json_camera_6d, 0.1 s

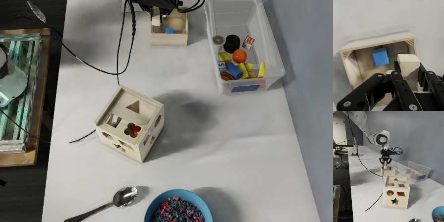R -32 -318 1046, -1 44 90, -98 -19 8, 28. Camera 884, 0 -46 -89
{"arm": {"position": [-0.032, -0.318, 1.046], "rotation": [-0.203, 0.878, -0.434, -0.979, -0.188, 0.078], "gripper": 0.028}}

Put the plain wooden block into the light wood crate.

{"arm": {"position": [-0.002, -0.343, 1.060], "rotation": [-0.219, 0.866, -0.450, -0.976, -0.196, 0.099], "gripper": 0.000}}
